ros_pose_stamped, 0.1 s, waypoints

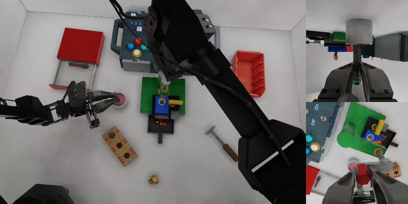R 410 13 270, 0 0 -100, -90 -43 0, 20. L 368 153 84, 44 -84 -31, 88 47 0, 10. Camera 154 16 774, 29 1 -96, 9 -100 1
right_pose: {position: {x: 0.4103, y: 0.0129, z: 0.2699}, orientation: {x: -0.845, y: 0.535, z: -0.001, w: 0.001}}
right_gripper: {position: 0.0196}
left_pose: {position: {x: 0.3680, y: 0.1527, z: 0.0837}, orientation: {x: 0.416, y: 0.695, z: -0.304, w: 0.502}}
left_gripper: {position: 0.0100}

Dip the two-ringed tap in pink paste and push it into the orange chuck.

right_pose: {position: {x: 0.4101, y: 0.0131, z: 0.2695}, orientation: {x: -0.843, y: 0.538, z: -0.002, w: 0.000}}
right_gripper: {position: 0.0000}
left_pose: {position: {x: 0.3703, y: 0.1511, z: 0.0767}, orientation: {x: 0.419, y: 0.688, z: -0.303, w: 0.510}}
left_gripper: {position: 0.0000}
